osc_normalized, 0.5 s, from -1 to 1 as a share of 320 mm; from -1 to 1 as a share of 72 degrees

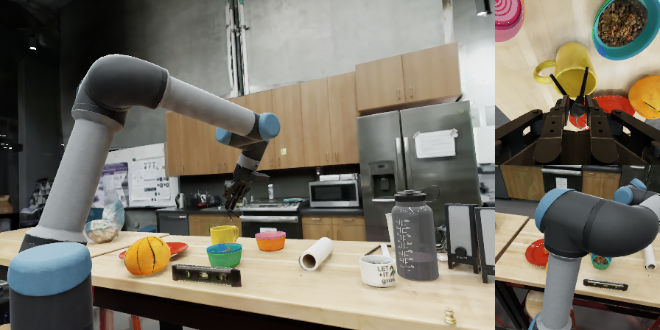R 620 5 185, 0 51 -86, -99 12 7, 20. Camera -287 -539 274, 89 45 5, 46 -89 -8

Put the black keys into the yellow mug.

[0.002, 0.079, 0.004, 0.042, 0.039, -0.026, 1.00]
